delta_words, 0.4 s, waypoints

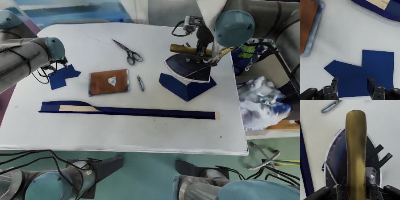R 197 517 381, 1 100 0, 23 0 97, 34. L -508 666 416, 0 100 -1, -91 0 -41, 57. Camera 746, -2 95 32, 100 2 0

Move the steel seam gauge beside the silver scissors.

R up 1 tipaway 0 close 34 L right 190 down 29 near 13 cw 9 close 1
